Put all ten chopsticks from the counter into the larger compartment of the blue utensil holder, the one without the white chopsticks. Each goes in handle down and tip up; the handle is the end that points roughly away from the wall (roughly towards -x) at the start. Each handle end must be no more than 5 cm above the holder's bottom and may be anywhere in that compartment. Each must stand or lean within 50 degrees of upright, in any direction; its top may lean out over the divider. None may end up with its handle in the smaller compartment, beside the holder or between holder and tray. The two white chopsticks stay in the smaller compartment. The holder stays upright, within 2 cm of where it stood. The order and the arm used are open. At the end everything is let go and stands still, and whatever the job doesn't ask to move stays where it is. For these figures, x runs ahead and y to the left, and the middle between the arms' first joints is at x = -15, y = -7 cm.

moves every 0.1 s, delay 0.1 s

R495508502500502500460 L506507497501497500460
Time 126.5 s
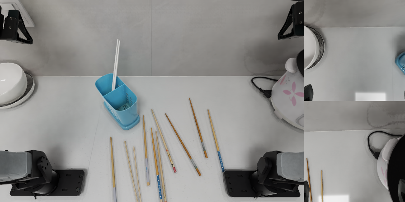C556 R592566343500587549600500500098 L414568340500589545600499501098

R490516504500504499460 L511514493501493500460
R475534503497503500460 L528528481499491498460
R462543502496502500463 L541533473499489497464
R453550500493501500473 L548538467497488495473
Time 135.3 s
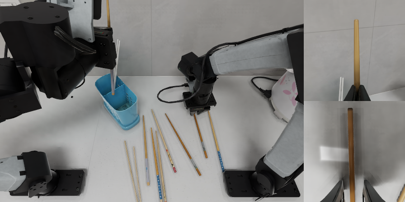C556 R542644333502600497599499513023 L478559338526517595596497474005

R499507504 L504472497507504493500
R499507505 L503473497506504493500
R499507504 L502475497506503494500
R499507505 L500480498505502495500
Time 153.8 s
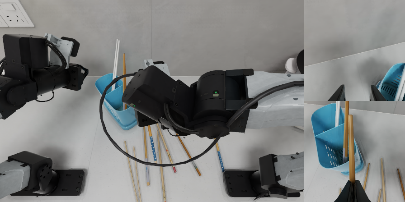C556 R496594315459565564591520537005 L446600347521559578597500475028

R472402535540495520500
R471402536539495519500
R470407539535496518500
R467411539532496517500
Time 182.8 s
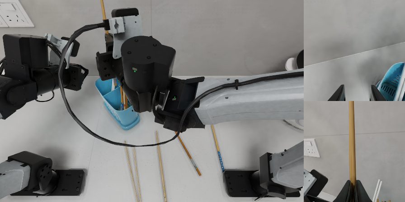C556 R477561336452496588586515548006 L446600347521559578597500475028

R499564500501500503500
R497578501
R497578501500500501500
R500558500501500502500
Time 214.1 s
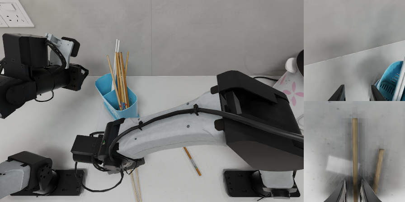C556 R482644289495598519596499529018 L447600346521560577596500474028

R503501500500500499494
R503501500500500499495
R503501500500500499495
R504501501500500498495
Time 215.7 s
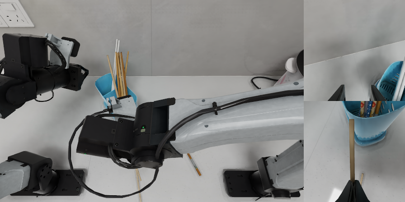C556 R484611300469580552591509541003 L447600346521560577596500474028

R486401543539500531500
R487396546540504530500
R488396552538507527500
R491399553536507525500
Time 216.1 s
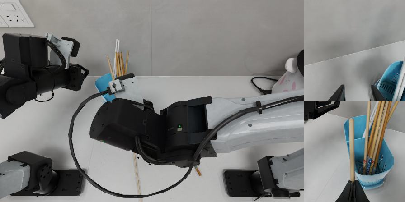C556 R481593311453550573587511549003 L447600346521560577596500474028

R491405553532505523500
R491411551530502521500
R493427544523501518500
R495442537517500515500
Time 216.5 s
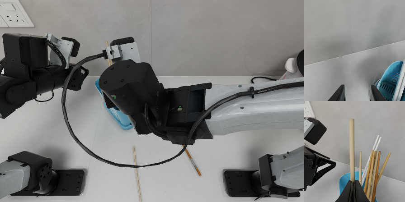C556 R478576328453522586588509546003 L447600346521560577596500474028

R495451519511498513500
R495454507508496513500
R495454499506496513500
R496456497506496513500
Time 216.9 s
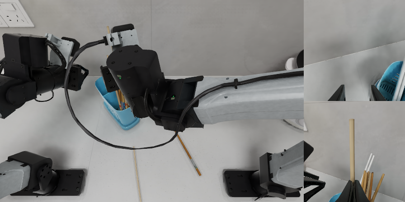C556 R478574336455515588589506544003 L447600346521560577596500474028

R497458498505496513500
R497460497505496512500
R498463498504497511500
R501470498503498509500
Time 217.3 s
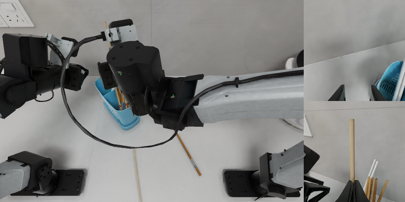C556 R476570336453511588588509546003 L447600346521560577596500474028

R503479499502499506500
R503489499501500503500
R501498500
R500504501
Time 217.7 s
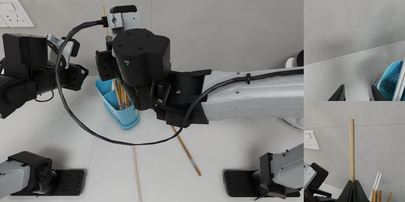C556 R476562335451505587587515548003 L447600346521560577596500474028

R500505501
R500505501
R500505501
R500505501
R500504501
R500504501
R500504500
R499504500
R499503500
R499503500
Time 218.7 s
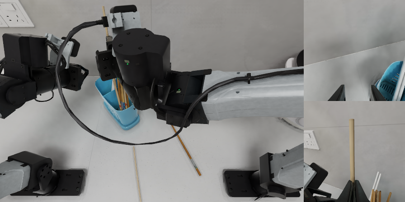C556 R477562335451506587587514548003 L447600346521560577596500474028

R499503500
R499502500
R499502500
R499509500501499503500
R499517500502499505500
R499541500502500505500
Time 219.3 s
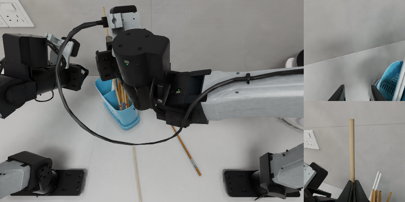C556 R476563335451505587587515548003 L447600346521560577596500474028

R500560500501500504500
R500569500501500503500
R501565500501500504500
R501546500502500506500
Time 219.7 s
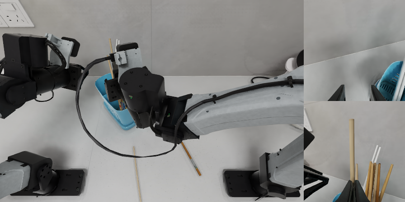C556 R476585336451508587587512547003 L447600346521560577596500474028

R502532499502500507500
R503519499502500506500
R503515499501499504500
R503509499
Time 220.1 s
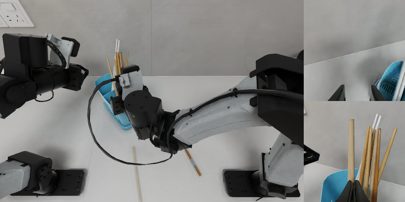C556 R476599336451507587587513548003 L447600346521560577596500474028

R503505499
R503503499
R503503499
R503504499
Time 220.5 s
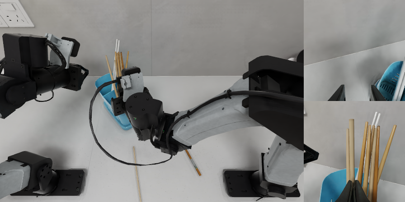C556 R476599336451506587587514548003 L447600346521560577596500474028

R503504499
R502503499
hold
hold
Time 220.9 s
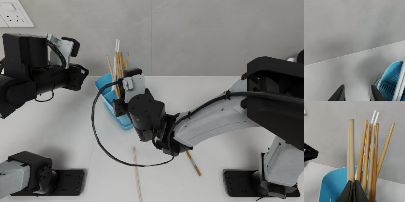C556 R477600335451506587586514548003 L447600346521560577596500474028

hold
hold
R500501500500501499520
R500501500500501499520
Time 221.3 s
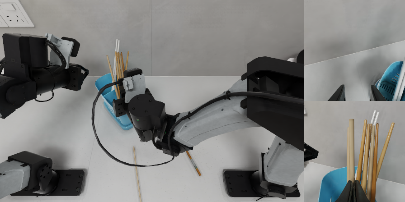C556 R477600335451506587586514548007 L447600346521560577596500474028

R508505489498502498512 L502509487496495500500
R516508478496502497500 L504517474491490500500
R528515467489500493500 L514521452484488500500
R534514460483498492500 L519527437477486500500
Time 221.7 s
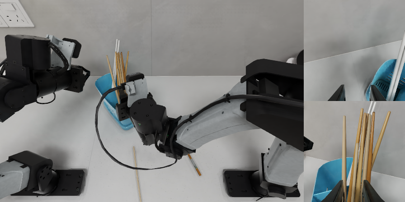C556 R480605332451510587587512548022 L450600343521561577597498475028

R540517465477496491500 L522529432471485500500
R545527473473496489500 L520525434468483500500
R548540478468494484500 L519526437467481501500
R549548479463492481500 L520530436465480502500
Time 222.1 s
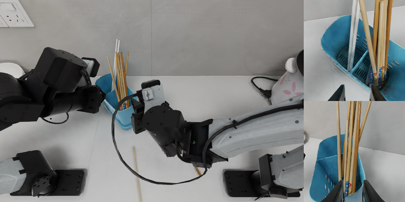C556 R491606322448529580585517549022 L465605323523577560597488478028

R549548482461492477500 L522535437467477504500
R548546480461492475500 L524535439470475504500
R543541478460492472500 L531539440472474502500
R538531478461493472500 L535544441473474501500
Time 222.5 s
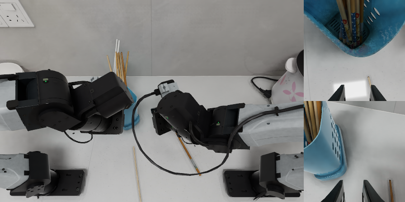C556 R506619321454564562587516547022 L478615304515593535599486495028

R534525480461495471500 L533551447477477501500
R535528479460495469500 L532555453480481501500
R535536480459495469500 L515552469486487503500
R535538482460496471500 L499549482492492506500
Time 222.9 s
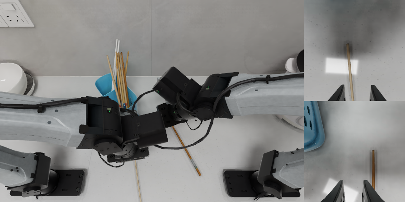C556 R513626320474591533590510543022 L491630289510598516598488515028

R526538485470497479500 L488534491496496506500
R517536489480498486500 L487520495498498506500
R510520490489498492500 L488510497498499505500
R504506494495498496500 L487508497498499506500
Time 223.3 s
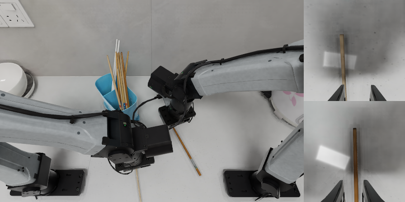C556 R520640319495600506591502541022 L492638287509599512597488519028

R502496496 L485509496498499507500
R501493498 L484509496499499507500
R501493498 L484508496499499507500
R501493497 L486506497499500506500
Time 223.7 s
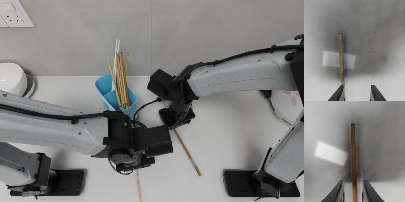C556 R520642319496600504591502541022 L492639286509599512597489520028

R501494498 L490503499499500504500
R501495498 L495502499
R501496498 L497501499
R501497498
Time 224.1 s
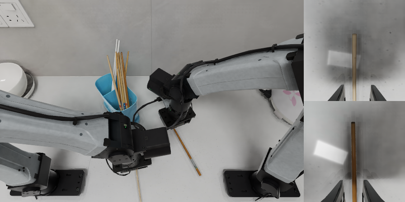C556 R521641318498600503591501542022 L489640286504599511598493521028

R500497499
R499497501
R499498501
hold
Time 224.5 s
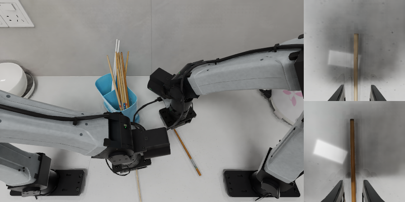C556 R521641318498600502591501542022 L489640286504599511598494521028

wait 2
L500504499500501502495
L499509498500501505495
L499512498499501506494
L501511499500500505494
